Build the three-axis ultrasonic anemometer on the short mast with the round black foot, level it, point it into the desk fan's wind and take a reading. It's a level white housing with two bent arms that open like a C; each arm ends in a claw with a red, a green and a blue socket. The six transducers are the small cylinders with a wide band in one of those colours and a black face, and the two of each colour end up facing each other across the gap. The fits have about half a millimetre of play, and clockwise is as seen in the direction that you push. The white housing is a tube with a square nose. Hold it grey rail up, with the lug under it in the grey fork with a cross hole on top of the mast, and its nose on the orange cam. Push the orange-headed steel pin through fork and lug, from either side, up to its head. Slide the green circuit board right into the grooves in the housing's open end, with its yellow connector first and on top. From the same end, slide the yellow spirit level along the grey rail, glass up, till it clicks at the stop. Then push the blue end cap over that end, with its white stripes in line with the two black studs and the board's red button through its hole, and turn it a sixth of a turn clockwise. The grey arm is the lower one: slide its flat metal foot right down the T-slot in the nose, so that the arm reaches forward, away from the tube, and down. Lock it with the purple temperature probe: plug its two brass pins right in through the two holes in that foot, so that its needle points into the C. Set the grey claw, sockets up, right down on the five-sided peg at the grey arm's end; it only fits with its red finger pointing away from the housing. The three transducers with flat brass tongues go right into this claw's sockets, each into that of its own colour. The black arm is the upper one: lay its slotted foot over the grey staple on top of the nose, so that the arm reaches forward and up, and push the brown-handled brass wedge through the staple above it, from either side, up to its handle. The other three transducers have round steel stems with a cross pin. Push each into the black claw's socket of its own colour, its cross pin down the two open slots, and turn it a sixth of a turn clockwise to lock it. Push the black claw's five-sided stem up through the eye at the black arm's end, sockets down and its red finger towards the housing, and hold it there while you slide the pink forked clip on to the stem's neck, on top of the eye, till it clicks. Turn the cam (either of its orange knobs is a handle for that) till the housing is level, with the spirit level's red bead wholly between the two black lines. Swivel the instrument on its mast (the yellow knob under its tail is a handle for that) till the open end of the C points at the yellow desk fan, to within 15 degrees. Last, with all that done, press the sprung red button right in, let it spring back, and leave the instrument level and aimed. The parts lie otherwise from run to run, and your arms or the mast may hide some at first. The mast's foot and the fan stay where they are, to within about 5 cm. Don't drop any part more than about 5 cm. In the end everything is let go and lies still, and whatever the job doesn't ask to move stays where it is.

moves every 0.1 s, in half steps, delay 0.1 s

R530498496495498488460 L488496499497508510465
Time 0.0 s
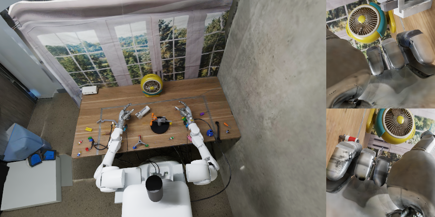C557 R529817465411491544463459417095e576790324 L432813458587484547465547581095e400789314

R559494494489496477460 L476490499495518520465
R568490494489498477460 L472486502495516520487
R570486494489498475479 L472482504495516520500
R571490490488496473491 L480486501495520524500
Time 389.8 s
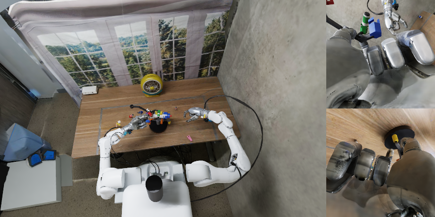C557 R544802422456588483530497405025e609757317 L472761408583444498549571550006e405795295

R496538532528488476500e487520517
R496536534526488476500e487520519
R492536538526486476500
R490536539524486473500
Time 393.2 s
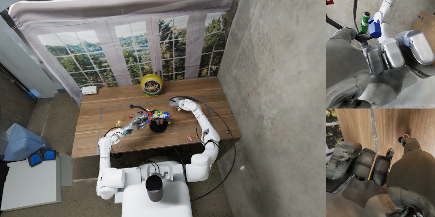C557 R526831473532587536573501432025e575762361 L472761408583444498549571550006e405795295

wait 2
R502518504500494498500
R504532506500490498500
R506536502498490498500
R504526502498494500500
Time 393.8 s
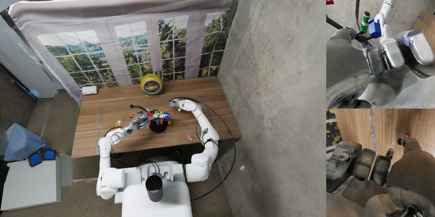C557 R526835474532587538576501435025e574761362 L472761408583444498549571550006e405795295

R502520502
R502518502
R504516502
R504514504
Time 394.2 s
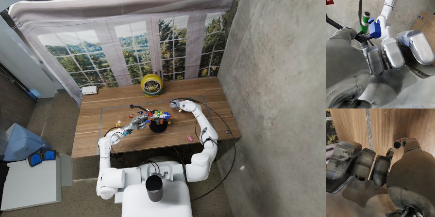C557 R527839475531587538577501436025e572761364 L472761408583444498549571550006e405795295

R502510504
R502512502500500500496
R502512502
R502510502
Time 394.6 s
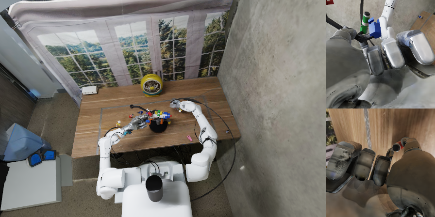C557 R527841476531587538577501436025e571761364 L472761408583444498549571550006e405795295

R500504500500500500477
R498500500500500500477
R500500500500500500489
R502502500500500500489
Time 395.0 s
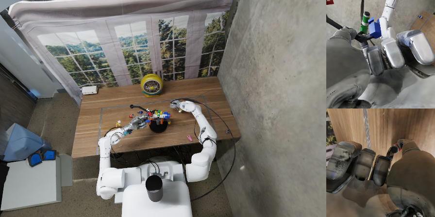C557 R527842476531587539577501436013e570761364 L472761408583444498549571550006e405795296

R500502500500500500489
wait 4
R500492500 L485484519
R500484500 L470468538
R500478500 L457454553
R504482502 L470468536e466480536
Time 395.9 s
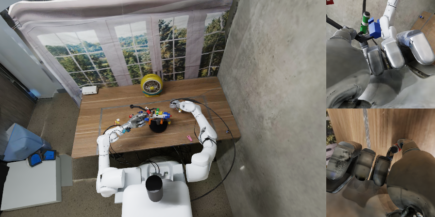C557 R527841475531587538577500437013e571760364 L469758412582443498550571549006e404794300

R504468504 L466470524493492492497e477488511
R504456502 L461474520481490485497
R502434494499500514490 L461478518479488483497
R503424484498500526490 L465480514481486481497e501504480
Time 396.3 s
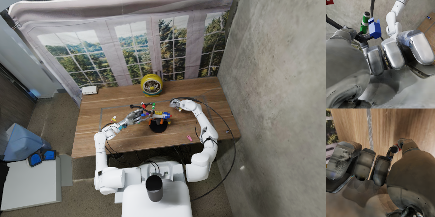C557 R526835474530588538578501437013e573760364 L462751416578438506553571546006e401792303

R511432483498500526490 L475484509485488483497e488498469
R511438479498500528490 L478496507481488487497
R506434472498500532490 L478492505479486483497
R509442479498500526490 L478490503485488485497
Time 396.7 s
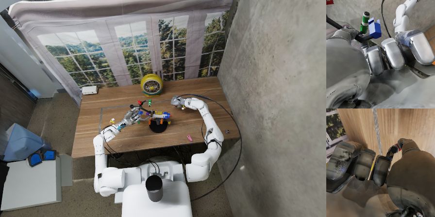C557 R526822470512593536577515437013e581758360 L457748418569430521558570541006e401793300

R509444479498500526490 L476488503483488485497e500502472
R502438472496500532490 L472484504477486483497e498500470
R505450478499500524490 L480490503483490487497
R505452478498500526490 L478490501483488487497
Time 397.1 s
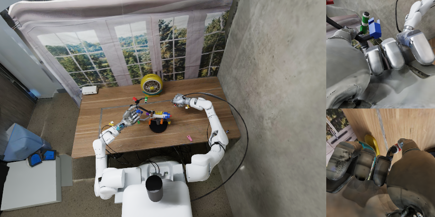C557 R525811465493594534573528437013e587758355 L452745419558427536563568537006e403794294

R496442470496500534490 L468482504477484483497
R501458480499500524490 L478484501485488487497
R501462478499500524490 L476484501485488487497
R492450467496498534490 L466480502477484483497e485492475
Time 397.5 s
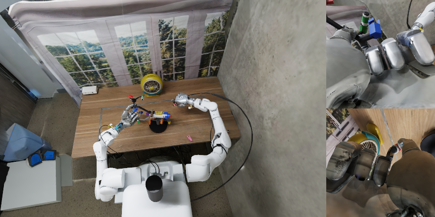C557 R524802460475591532567540437013e590759351 L447742420547427550566566534006e404794290

R490440463496500540490 L456474499475480480497e474486472
R490446463496500540490 L458478497473480484497
R484452459496500540490 L456478497473478484497
R480454459496498540490 L452472497477476487497e472486502
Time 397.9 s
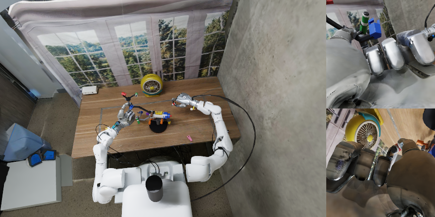C557 R520791453451582529554555436013e592762347 L438739421529434569570564531005e401793287

R476456460496498540490 L456480497488472495497e461480490
R472456460495498542490 L464500496494468508497
R467458458495498542490 L500528494507476516497
R463460456496498540490e498532464 L532544494521486521497e486484441
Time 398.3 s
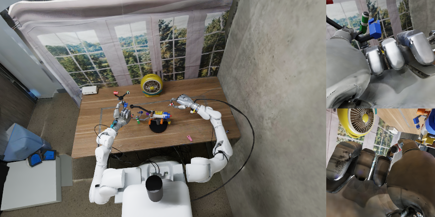C557 R515782446429566526538566435013e592768341 L428736421512438578562566542005e398791285

R459462457496500540490e494534464 L554568495523494521497e490484437
R455466457496498538490 L560582498519496521497
R468484468497498524490 L546564499509500513497
R472478474497500524490 L546556501511500511497
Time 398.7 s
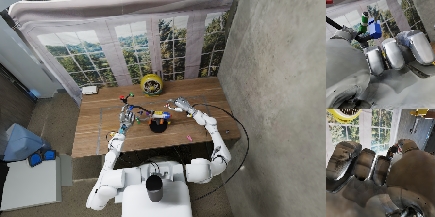C557 R506775438414546523521572434013e590774335 L436745421517428568549566557005e398789276

R470468474496500528490 L546552501521498515497
R464472470498498528490 L552562503515498511498
R464476474498500526490 L552564503513498509498
R460474473496500526490 L556556503517500509498
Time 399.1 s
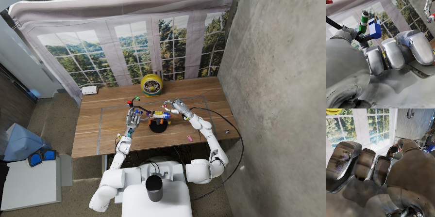C557 R500770433407531522508573432013e587780331 L444754421524422558541562567005e403791274

R456472469496498528490 L560560506517500511498
R473482478499498518490 L538542504510500507498
R469486478497498518490 L538540504510500505498
R461480476497500522490 L544540505515498509498
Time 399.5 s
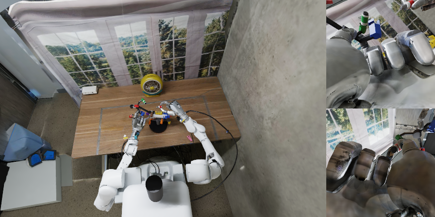C557 R493765428404517521498573431013e581785328 L453764421529418550536557573005e409794276

R448478467496498526490 L556554507515498509498
R464486474497498518490 L540538504510500505498
R467486478497498516490 L518518503
R467484482499500518490
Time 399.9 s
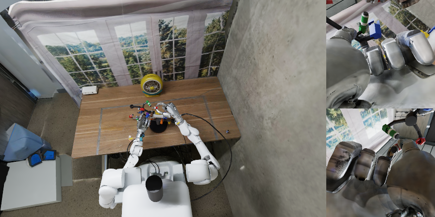C557 R485762424402504520488570430013e575790325 L461772422533416543533553578005e415797279

R461486478499498518490 L500496502
R469490482497498514490
R479492487497500510490
R483492489500500508490
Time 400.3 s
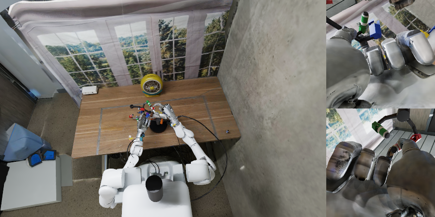C557 R479759421402494520481568429013e569793324 L461771422533416542533552578005e415797280

R485494489500500508490
R490496493
R490498495
R488496495
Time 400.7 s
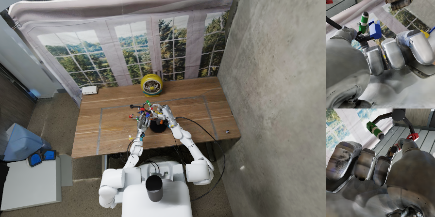C557 R477758420403490520479567429013e567794323 L461771422533416542533552579005e415797280

R484494493
R488496495
R494498496
hold
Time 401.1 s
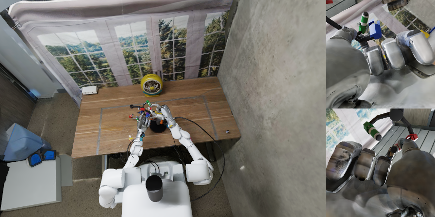C557 R475757419403490520478567429013e566794322 L461771422533416542533552579005e415797280

hold
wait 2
R496504498504496498490
R492508496510492499490
R492502498508494498490
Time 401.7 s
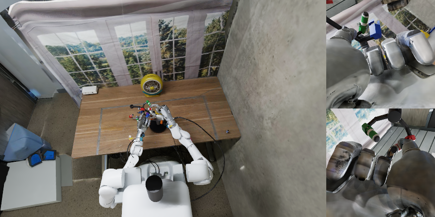C557 R474758418402490518480568430013e566794323 L461771422533416542533552579005e415797280

R494496502
R496494500
hold
hold
